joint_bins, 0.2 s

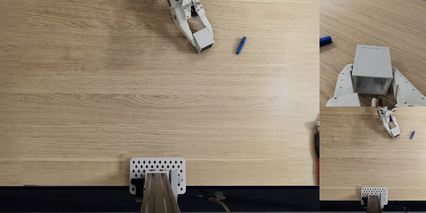R joints -25 38 75 -93 98, 195 97 27, 85 40 -35, 45 -89 8, 39. Camera 492 -1 777, -16 1 -99, -3 100 1

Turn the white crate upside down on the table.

128 126 129 129 128 0
